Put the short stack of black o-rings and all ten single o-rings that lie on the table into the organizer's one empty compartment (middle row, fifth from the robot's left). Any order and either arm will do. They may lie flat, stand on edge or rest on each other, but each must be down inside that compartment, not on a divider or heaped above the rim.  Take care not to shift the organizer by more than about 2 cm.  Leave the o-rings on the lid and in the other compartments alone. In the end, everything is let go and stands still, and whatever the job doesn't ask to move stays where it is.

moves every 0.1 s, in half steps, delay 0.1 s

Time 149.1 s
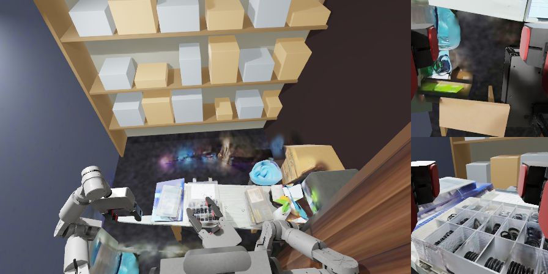C550 R485793367442502581581510558106e572746323 L393781347500600499600500503106e358718315

R481480455489456505500e493408549
R509496462486460495500e493398544
R541510480482468487500e495392538
R572518502482476480500e495390531
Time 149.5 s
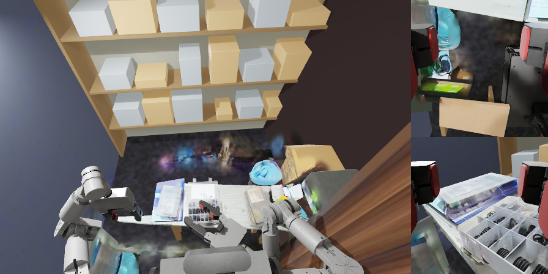C550 R483791357420509559559519578106e571727333 L393781347500600499600500503106e358718315

R596518523482486477500e498392520
R608512542482498477500e499402512
R611502551486506478500e501412506
R602494550491508481500e502428501
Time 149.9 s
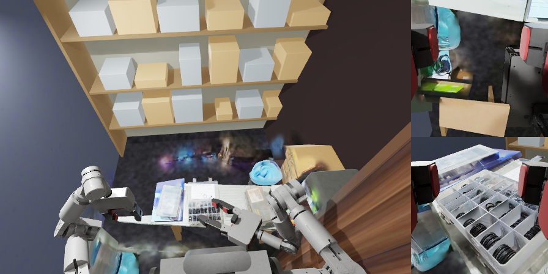C550 R506794364420531551558520579106e570705337 L393781347500600499600500503106e358718315

R581490542494508488500e501446498
R548490526496506492500e500468497
R516494512e498484499
hold
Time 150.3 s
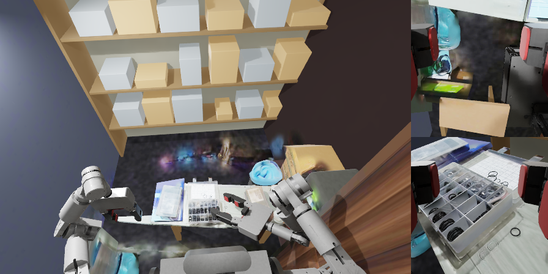C550 R518793370424538553562519576106e571696337 L393781347500600499600500503106e358718315

hold
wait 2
R498502499499500502500e500502500
R494504498492502504500e497494498
R491508496482502505500e493478493
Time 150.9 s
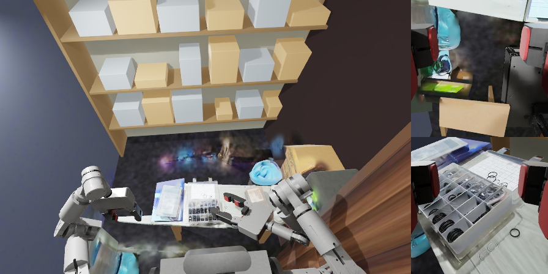C550 R518793370424539553563520575106e570695337 L393781347500600499600500503106e358718315

R487512494475500504500e488464489
R486512495472502505500e488460486
R491516496470504504500e487460484
R497518498469504503500e485460482
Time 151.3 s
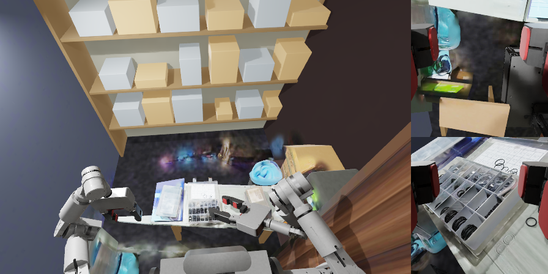C550 R515796369424545546563537568106e568688335 L393781347500600499600500503106e358718315

R500518500470506501500e485458480
R508516503475508497500e488460479
R510512507479508495500e489466480
R510508507485506497500e492474484
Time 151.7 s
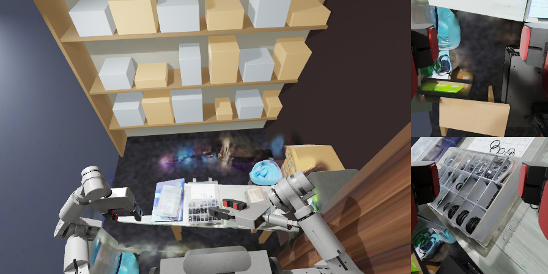C550 R517800370427556539567550554106e565680331 L393781347500600499600500503106e358718315

R507504505491504499500e496488492
Re498496496
hold
hold
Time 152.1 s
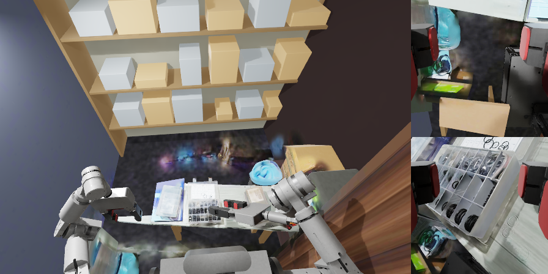C550 R517801370428558538568552551106e565678329 L393781347500600499600500503106e358718315

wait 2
R498508503e507504507
R497524508e517514517
R497528508e521516519
R501516506e510508510
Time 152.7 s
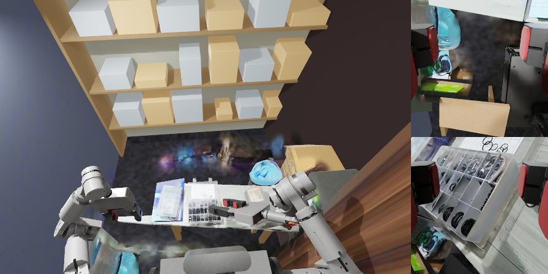C550 R516803372427557538568551552106e566678330 L393781347500600499600500503106e358718315

hold
hold
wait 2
R503502485501494496500e498496496
R512506448504478488500e494484491
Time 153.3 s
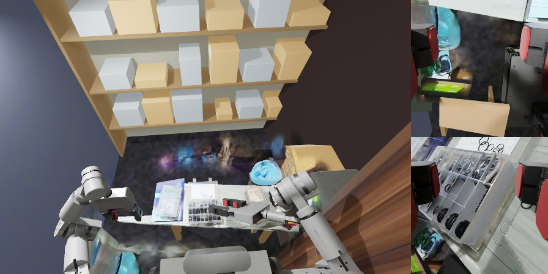C550 R517804372427557538568551553106e567679331 L393781347500600499600500503106e358718315

R527512409506462477500e490474483
R543512393507454473500e487468476
R547510406506460475500e489472478
R537508438503474485500e493482485
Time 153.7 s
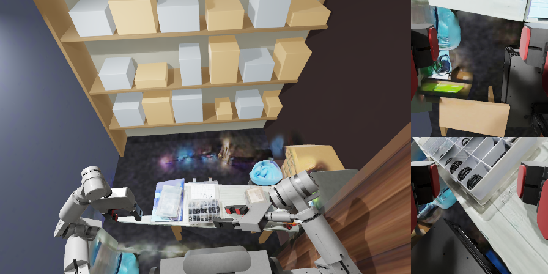C550 R523805353430568520556535575106e565674328 L393781347500600499600500503106e358718315

R518504471500490493500e498496496
R506502492
hold
R502504497
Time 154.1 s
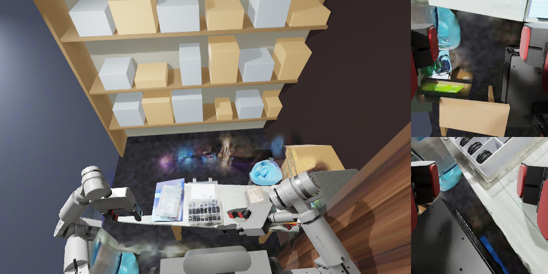C550 R525806350431570518553533578106e564671326 L393781347500600499600500503106e358718315

R502504497
hold
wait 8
R503490500e504492498
R500470500e505470486
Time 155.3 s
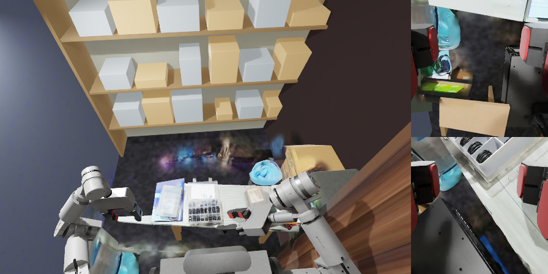C550 R526806349431570517553533578106e564671326 L393781347500600499600500503106e358718315

R499464502e504466483
R499482502e503484492
R500496500
hold
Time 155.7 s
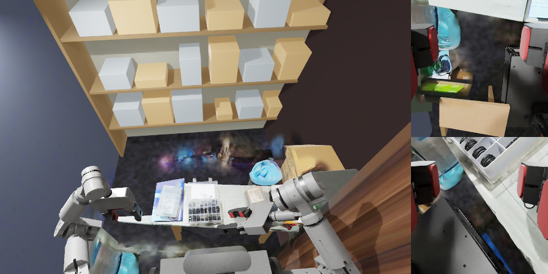C550 R526801349432571517554534577106e564666323 L393781347500600499600500503106e358718315

hold
hold
R489494505501502506500e508510510
R466482517505508518500e513526526
R449470538512516528500e520548541
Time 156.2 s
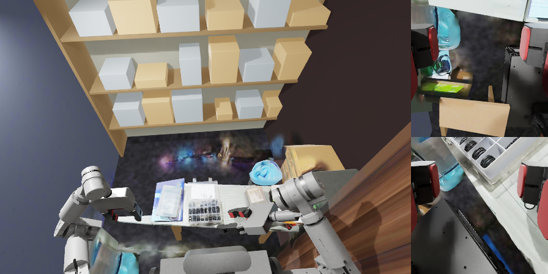C550 R523800350429567519554536576106e566669326 L393781347500600499600500503106e358718315

R459462562520524531500e525564547
R486466578522528525500e528568544
R510476576521526515500e525560534
R518488551515518506500e517540522
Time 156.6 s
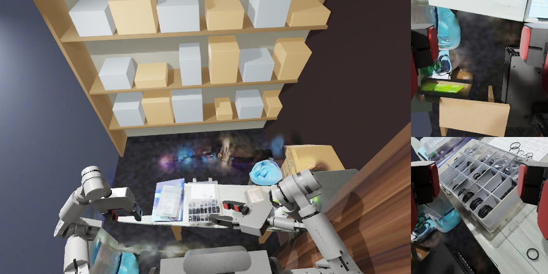C550 R518793362423550538559535573106e570679333 L393781347500600499600500503106e358718315

R511496520506508502500e508520510
R503500502
hold
hold
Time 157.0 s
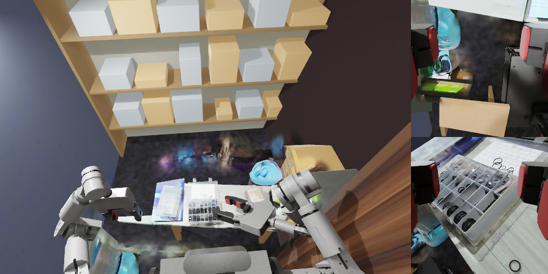C550 R520792367424547545563533571106e572684336 L393781347500600499600500503106e358718315

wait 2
R492498501501502506500e502512504
R472494505501508516500e504540512
R460492511500518524500e506570516
R467492523501528530500e508594516
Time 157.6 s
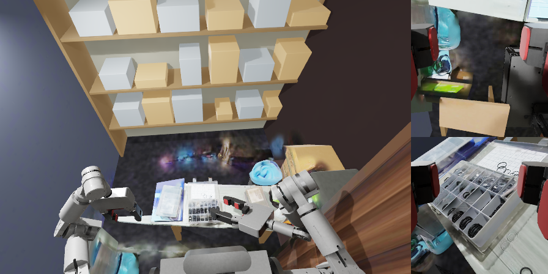C550 R514791368423539550563540567106e573693338 L393781347500600499600500503106e358718315

R489498529501538530500e512614511
R520508531503542524500e513620502
R545520527501542516500e513612492
R555524519501538508500e511590488
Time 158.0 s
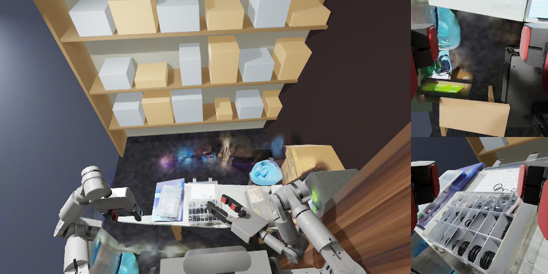C550 R515791373432525569570550551106e575711339 L393781347500600499600500503106e358718315

R542516510500524503500e507558490
R518508503500510500500e503522495
R503504500
hold
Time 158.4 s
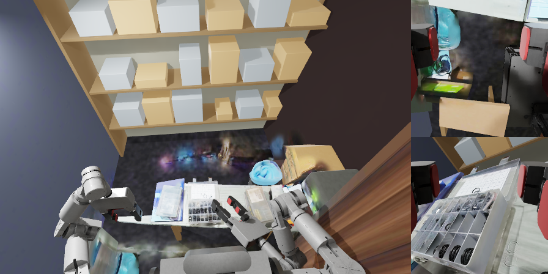C550 R521795375442524578575552540106e576723338 L393781347500600499600500503106e358718315

hold
hold
R493498503503502502500e498510496
R478494507509510504500e487536484
R472492512517522504500e474562464
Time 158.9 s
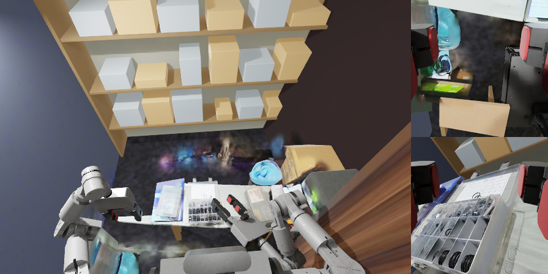C550 R521793376444521580576551540106e575725336 L393781347500600499600500503106e358718315

R488496514519540504500e463584445
R525510506514554498500e461592431
R569530492502564487500e464580426
R598548476492564480500e467568428
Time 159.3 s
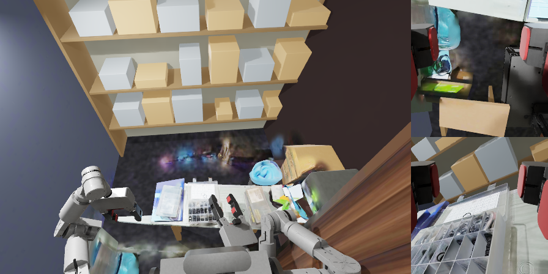C550 R522793379472510596586547520106e569740325 L393781347500600499600500503106e358718315

R598552461489554478500e475550438
R567538464490534483500e484532457
R527516482495514494500e493512483
R503504495
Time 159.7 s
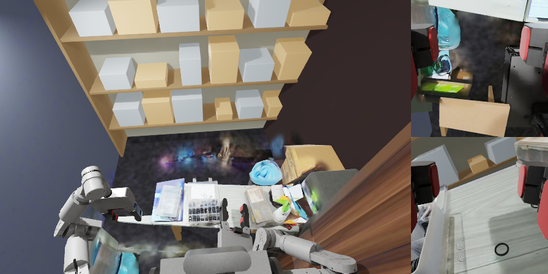C550 R539802373507518598593535487106e564750314 L393781347500600499600500503106e358718315

hold
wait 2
R502512504498502499500e503502500
R508532510495504497500e506506499
R508536510494504498500e506506499
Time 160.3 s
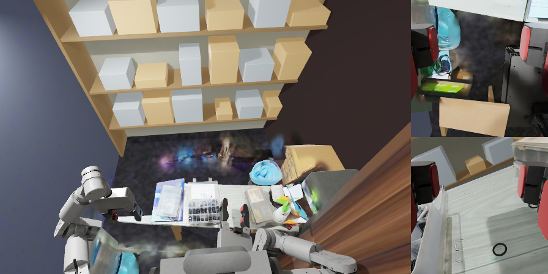C550 R539803374509518598592535485106e564751314 L393781347500600499600500503106e358718315

R502518504e503504500
hold
hold
hold
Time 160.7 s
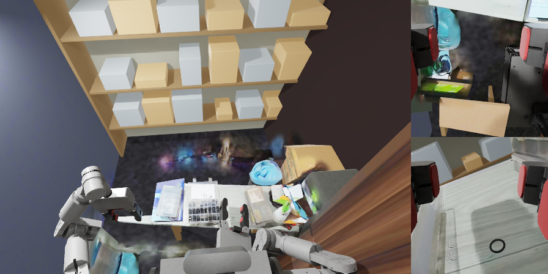C550 R540806375510520597593534483106e565751314 L393781347500600499600500503106e358718315

hold
R479496488502496511500e499504494
R440484463502486536500e499510487
R433482456501484540500e501510488
R467490477501492523500e499506492
R492498494500498507500
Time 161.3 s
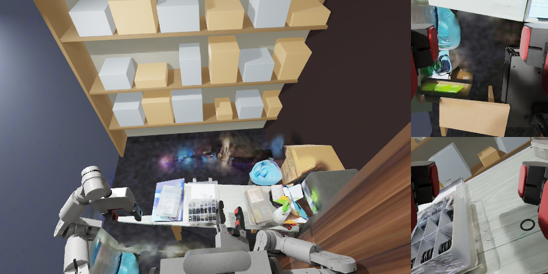C550 R531803369499519598586551491106e565753312 L393781347500600499600500503106e358718315

hold
hold
hold
R500490500499498502500e497490508
R502466501500492500500e494472525
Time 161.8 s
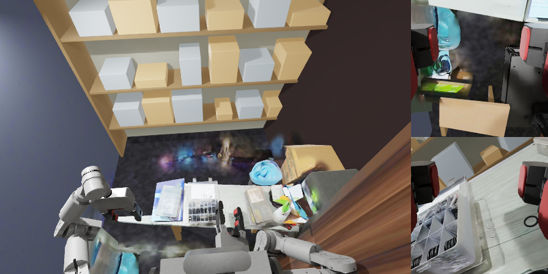C550 R530803369498519598584553492106e565752313 L393781347500600499600500503106e358718315

R503458502501490498500e495468528
R505474503e497484515
R502494501
hold
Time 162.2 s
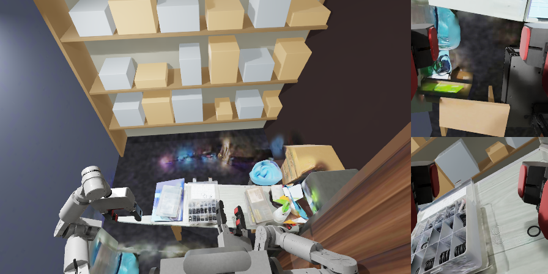C550 R531798368493520598585553495106e564748316 L393781347500600499600500503106e358718315

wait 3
R502496501500500500460
R500494500500500500460
R500498500500500500460
R502500501500500500460e507508500
